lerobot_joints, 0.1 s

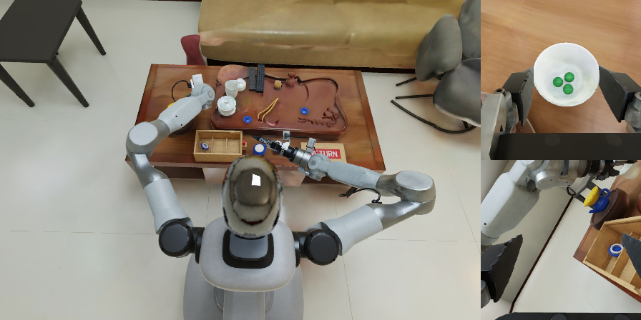R joints -130 -27 72 115 140 6 -38, 467 -21 209, 41 91 4, 48 -18 -86, 85. L joints 140 61 -97 -62 -140 21 -56, 782 296 85, 59 30 -75, 34 -93 -11, 54. Camera -157 22 1176, 47 1 -88, 4 -100 1
{"right_j1.pos": -129.8, "right_j2.pos": -27.2, "right_j3.pos": 71.7, "right_j4.pos": 114.7, "right_j5.pos": 139.9, "right_j6.pos": 6.0, "right_j7.pos": -37.7, "right_grip.pos": 92, "left_j1.pos": 139.6, "left_j2.pos": 60.9, "left_j3.pos": -97.3, "left_j4.pos": -62.2, "left_j5.pos": -140.0, "left_j6.pos": 21.1, "left_j7.pos": -55.8, "left_grip.pos": 59}

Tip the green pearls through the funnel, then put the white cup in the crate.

{"right_j1.pos": -129.8, "right_j2.pos": -27.2, "right_j3.pos": 71.7, "right_j4.pos": 114.7, "right_j5.pos": 139.9, "right_j6.pos": 6.0, "right_j7.pos": -37.7, "right_grip.pos": 92, "left_j1.pos": 136.6, "left_j2.pos": 58.0, "left_j3.pos": -95.2, "left_j4.pos": -66.0, "left_j5.pos": -134.6, "left_j6.pos": 27.3, "left_j7.pos": -50.1, "left_grip.pos": 52}
